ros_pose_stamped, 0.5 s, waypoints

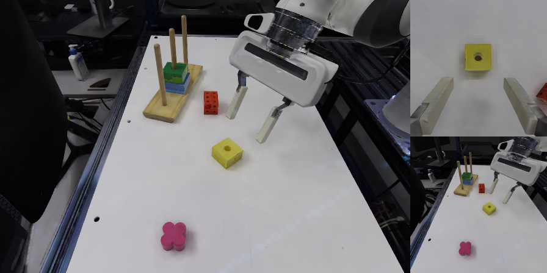R 462 86 74, 31 24 -92, 62 -78 1, 76. Camera 563 449 416, -2 -69 -72, -100 1 3
pose: {position: {x: 0.4615, y: 0.0855, z: 0.0745}, orientation: {x: -0.925, y: -0.322, z: -0.190, w: 0.063}}
gripper: {position: 0.0763}

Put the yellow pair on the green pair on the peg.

pose: {position: {x: 0.4812, y: 0.1008, z: 0.0579}, orientation: {x: -0.921, y: -0.326, z: -0.202, w: 0.073}}
gripper: {position: 0.0773}
